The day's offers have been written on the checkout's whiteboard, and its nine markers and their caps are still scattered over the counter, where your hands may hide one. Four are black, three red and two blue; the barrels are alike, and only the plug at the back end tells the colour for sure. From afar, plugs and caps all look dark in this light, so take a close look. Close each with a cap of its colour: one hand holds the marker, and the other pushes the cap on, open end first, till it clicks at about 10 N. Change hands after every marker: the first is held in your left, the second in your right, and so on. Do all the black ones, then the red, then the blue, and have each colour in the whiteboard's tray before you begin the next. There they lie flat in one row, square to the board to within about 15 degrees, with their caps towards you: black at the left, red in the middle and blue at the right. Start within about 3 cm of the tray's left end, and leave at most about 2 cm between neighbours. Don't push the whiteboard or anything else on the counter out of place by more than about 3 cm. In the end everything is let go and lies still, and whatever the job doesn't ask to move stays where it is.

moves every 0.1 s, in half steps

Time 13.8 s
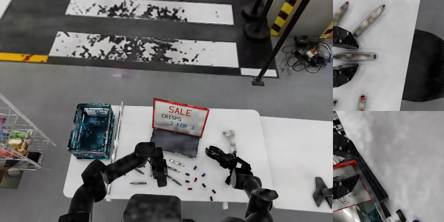C562 R567837367434538565425455451030e592749270 L496846325503598483401500484031e430750294

R502502510515478484500
R500500500500500500500
R500500500500500500500
R501496504
R502494501
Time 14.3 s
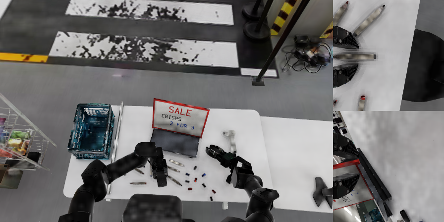C562 R568835367435537566425455451030e592748270 L496846325503598483401500484031e430750294

hold
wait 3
R501500504506490492500
R502502508513478487500
R508500525520466462500
R516502523514480466500e439506546
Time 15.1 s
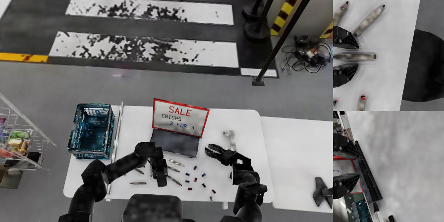C562 R567836369430542558429471436030e581751277 L496846325503598483401500484031e430750294

R516490517507496488500e476500518
R501506494e487504505
R497504497e489502505
Re489502505
hold
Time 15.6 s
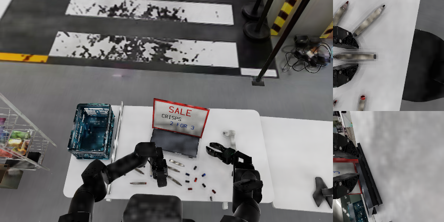C562 R568836369431544558429474434030e580751279 L496846325503598483401500484031e430750294

hold
hold
hold
hold
hold
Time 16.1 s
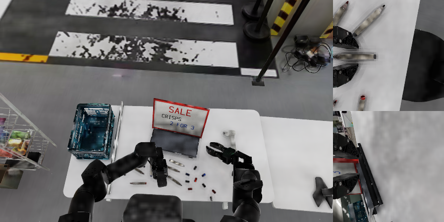C562 R568836370431543558429475434030e581750278 L496846325503598483401500484031e430750294

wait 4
R500494498
R499488496
R497464486
R488444476
R480430449
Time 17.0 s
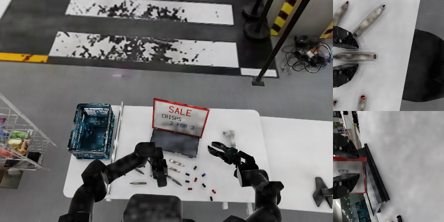C562 R569828367432544559428476435030e600738272 L496846325503598483401500484031e430750294

R474428428
R476436417488496495500
R474444420480496484500
R469458431472496470500
R466480434463494458500
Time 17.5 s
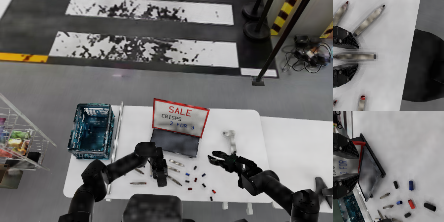C562 R566818347442566548424477439030e617716260 L496846325503598483401500484031e430750294

R458490438460490454500
R459496442460490452500
R461512440455492449500
R459522440452490446500
R462534443451488444500
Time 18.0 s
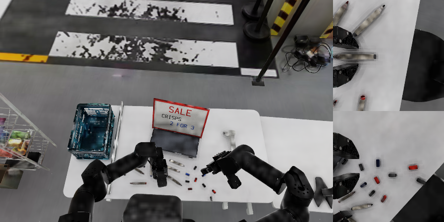C562 R557823329480598508420489442030e609714276 L496846325503598483401500484031e430750294

R471544447451490442500e371560638
R481558457454492447500e352562618
R481570463458496455500
R501556477474498467500
R505536488485498481500
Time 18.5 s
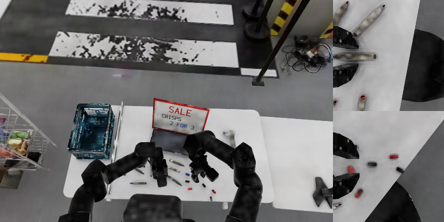C562 R552836321518595475421499439030e577725301 L496846325503598483401500484031e430750294

R511518495494500491500e465498517
R501506496e488492509
R511500503
hold
hold
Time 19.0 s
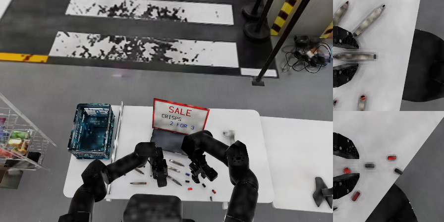C562 R553837320520594473421500439030e573725303 L496846325503598483401500484031e430750294

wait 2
R506502492
R513506487
R521516474
R526524465e523498492
R523532466e511500495
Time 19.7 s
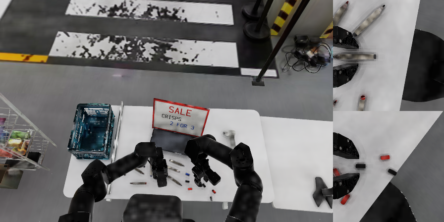C562 R557841315520594473420500439030e577725301 L496846325503598483401500484031e430750294

R521534476
R510526489
R503520489
R501512496
R499506496
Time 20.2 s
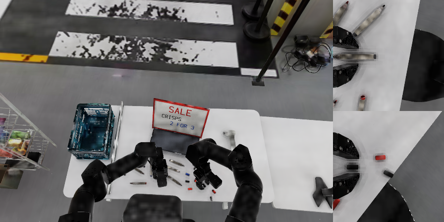C562 R559846313521594474421500439030e577727300 L496846325503598483401500484031e430750294

hold
hold
hold
R500502498500500498470 L500500500500500500469
R500500500500500498470 L500500500500500500469
R502500500500500500480 L498502500500500500479
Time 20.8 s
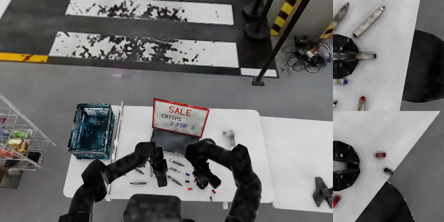C562 R558845312520594473421499439010e577727300 L497846325504598483401501484010e430750294

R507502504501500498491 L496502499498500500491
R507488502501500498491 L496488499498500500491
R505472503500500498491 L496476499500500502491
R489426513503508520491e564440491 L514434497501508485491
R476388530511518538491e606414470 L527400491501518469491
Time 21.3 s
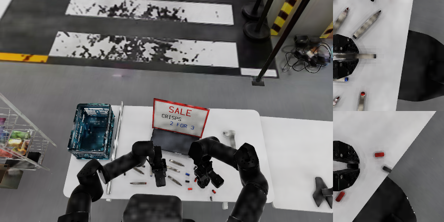C562 R558840312516595472419496441010e582723300 L496841324506598482401503486010e426749294

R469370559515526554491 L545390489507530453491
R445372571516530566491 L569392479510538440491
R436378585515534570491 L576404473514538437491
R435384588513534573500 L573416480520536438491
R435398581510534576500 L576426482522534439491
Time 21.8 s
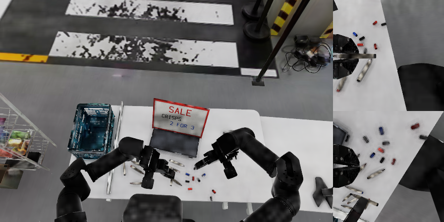C562 R544809330454588487420453462000e605708285 L512816319548586484416551519010e412746294

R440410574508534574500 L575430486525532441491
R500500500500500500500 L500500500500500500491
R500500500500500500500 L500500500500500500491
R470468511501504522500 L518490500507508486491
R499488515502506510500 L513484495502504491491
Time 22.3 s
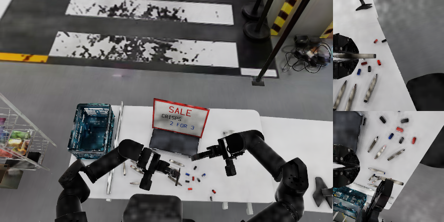C562 R538799338430572497432433469000e609709281 L519810318564576485431564534010e411747292

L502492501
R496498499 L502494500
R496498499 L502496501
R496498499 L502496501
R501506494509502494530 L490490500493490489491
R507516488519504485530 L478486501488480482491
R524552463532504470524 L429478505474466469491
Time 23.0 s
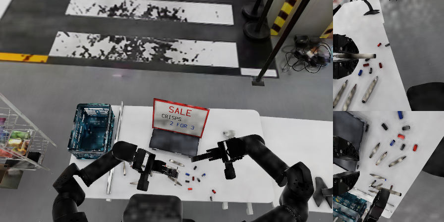C562 R540802338438578508425444464024e612709275 L516807318573567486436574521010e405748287

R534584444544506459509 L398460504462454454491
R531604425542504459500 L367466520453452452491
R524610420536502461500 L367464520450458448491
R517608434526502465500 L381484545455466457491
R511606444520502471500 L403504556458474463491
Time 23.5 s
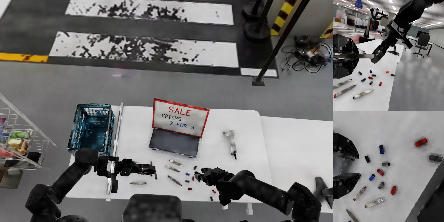C562 R550825327469587539411488455029e618713260 L488798323596529497472592473010e386746271

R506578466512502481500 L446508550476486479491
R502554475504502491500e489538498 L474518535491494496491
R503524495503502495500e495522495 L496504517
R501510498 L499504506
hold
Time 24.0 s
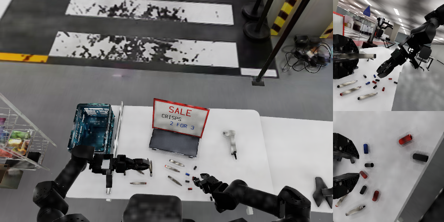C562 R550837322477587545410499456029e615721261 L482799330598519501483591461010e392747277

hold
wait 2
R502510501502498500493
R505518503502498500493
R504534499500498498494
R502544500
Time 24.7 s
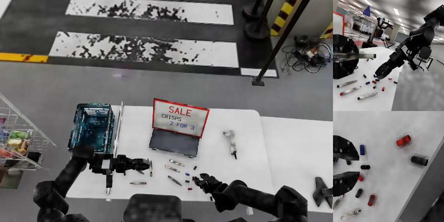C562 R551841324478586546411500455023e614723262 L482799330598519500483591461010e392747277

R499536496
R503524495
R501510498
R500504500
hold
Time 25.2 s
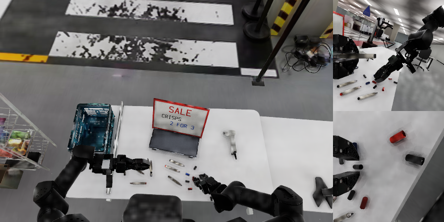C562 R551845323478586545411501455023e613726263 L482799330598519500483591461010e392747277

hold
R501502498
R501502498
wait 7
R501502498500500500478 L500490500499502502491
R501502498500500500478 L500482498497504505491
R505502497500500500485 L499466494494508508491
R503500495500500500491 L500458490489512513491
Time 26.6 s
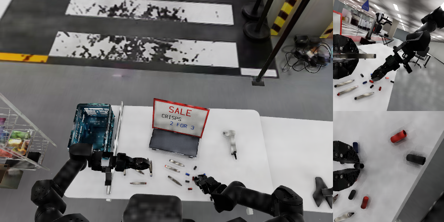C562 R550845324477586546411500455010e613725263 L482794330597523496477588458010e390745278

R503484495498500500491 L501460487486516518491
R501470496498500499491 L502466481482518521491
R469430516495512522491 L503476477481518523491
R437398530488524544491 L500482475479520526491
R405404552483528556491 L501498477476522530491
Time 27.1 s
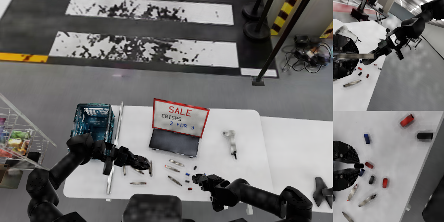C562 R545834323468586541408483464010e616720260 L482787326590537477457574449010e386736283

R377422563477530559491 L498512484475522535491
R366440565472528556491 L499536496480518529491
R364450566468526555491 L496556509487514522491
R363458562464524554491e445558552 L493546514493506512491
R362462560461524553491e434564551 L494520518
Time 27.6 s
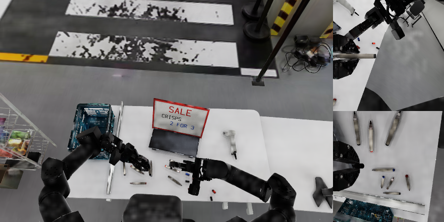C562 R507819338433568528430429504010e605729274 L481796325576551459435554447010e396736293

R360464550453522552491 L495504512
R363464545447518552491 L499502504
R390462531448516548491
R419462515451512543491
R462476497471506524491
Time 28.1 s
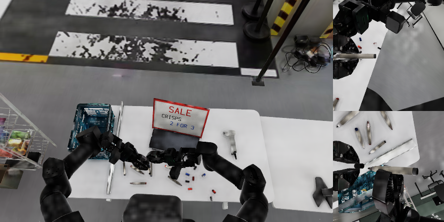C562 R478809343411544513467419548010e587741285 L481796326576551459435554447010e397736293

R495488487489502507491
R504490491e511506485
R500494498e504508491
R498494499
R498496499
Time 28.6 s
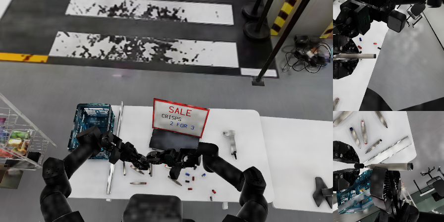C562 R478808342410542513469420551010e587742283 L481796326576551459435554447010e397736293

hold
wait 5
R505496497
R509492494502502500491
R506492492
R501490487
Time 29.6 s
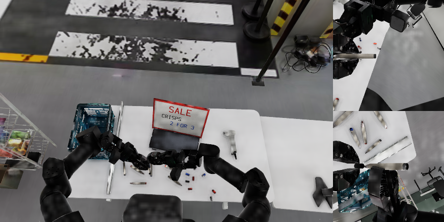C562 R479806340410542514469419550010e590741282 L481796326576551459435554447010e397736293

R502488481
R505486478
R507480469
R508476463
R506478466
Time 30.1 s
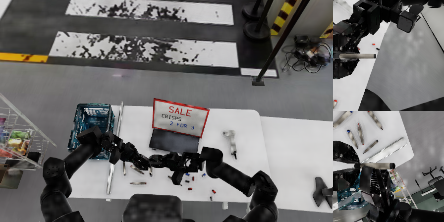C562 R481802336411543515470419550010e595739278 L482795325576550458435556448010e398736294

R498480467 L493506504
R493486473499496502491 L487510507
R490490476497494505491 L486512510499496506491
R488492476497494505491 L484514510499496506491
R489492478499494504491 L484514512499496506491
